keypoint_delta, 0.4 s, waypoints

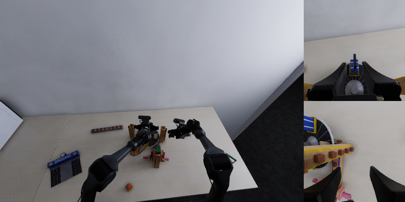R 177 849 460, -39 91 15, 92 38 8, 54. L -12 782 524, 10 59 80, 100 -5 -9, 31. Camera 971, 2 72 69, 100 -2 0

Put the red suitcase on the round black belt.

R545510528527521512542498521 L466451463515506490506509495
